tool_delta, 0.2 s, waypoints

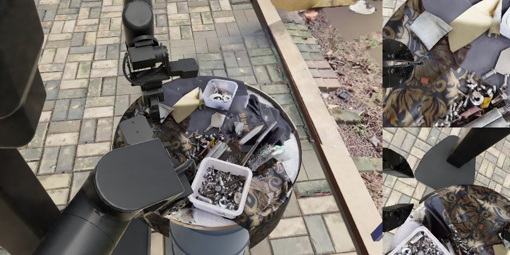R -81 644 328, -17 94 29, 88 1 48, 45. L -109 738 656, -1 100 6, 27 6 -96, 4. Camera 824, 0 77 64, 100 0 0

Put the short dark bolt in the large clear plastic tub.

R500500500500500500499 L511519496498500499496
